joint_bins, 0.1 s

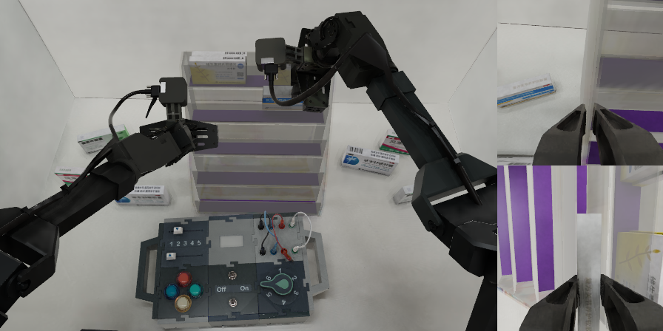R joints 20 26 -29 8 73 -73, 509 -70 300, 25 26 -93, 96 3 26, 17. L joints -24 8 25 46 22 -63, 468 154 209, 69 0 -73, 2 -100 1, 4. Camera 14 7 862, 49 2 -87, 3 -100 0

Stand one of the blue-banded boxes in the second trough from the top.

128 128 129 128 128 128 45 128 128 128 128 128 128 0
